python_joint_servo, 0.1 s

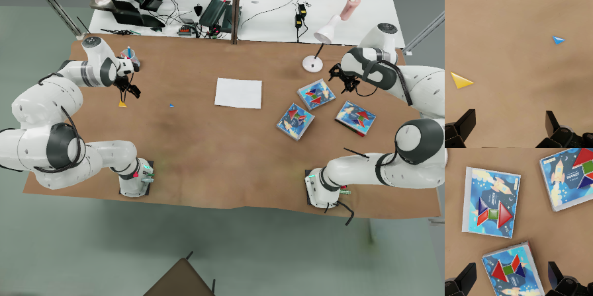R joints 11 -14 -11 -137 -3 122 53, 454 -536 258, -1 0 -100, -77 -63 1, 87. L joints 7 -28 -6 -155 -2 126 25, 370 543 228, 0 0 -100, -37 -93 0, 88. Camera -209 18 1172, 31 2 -95, 6 -100 0
right.servo_j([0.187, -0.248, -0.192, -2.386, -0.053, 2.127, 0.924])
right.gripper.move(0.087)
left.servo_j([0.115, -0.492, -0.112, -2.698, -0.032, 2.202, 0.442])
left.gripper.move(0.088)

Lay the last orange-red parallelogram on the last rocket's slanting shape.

finish()
